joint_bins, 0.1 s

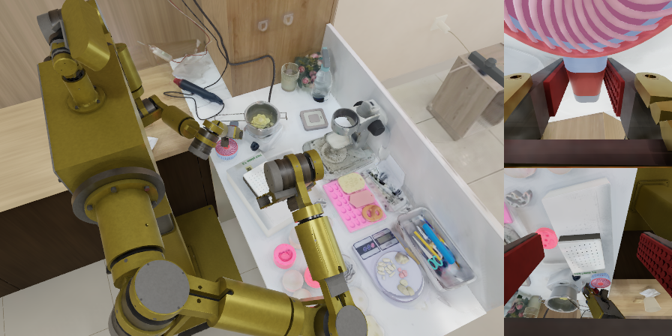R joints -31 65 -161 119 68 -89 -3, 371 -168 218, 0 31 -95, -100 0 0, 82. L joints -94 -107 160 -90 35 126 68, 370 244 29, 30 49 -82, -84 54 1, 33. Camera 103 -609 1178, 21 50 -84, 92 -38 0

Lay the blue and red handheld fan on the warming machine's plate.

128 128 128 128 128 128 128 254 128 126 129 128 129 130 128 0
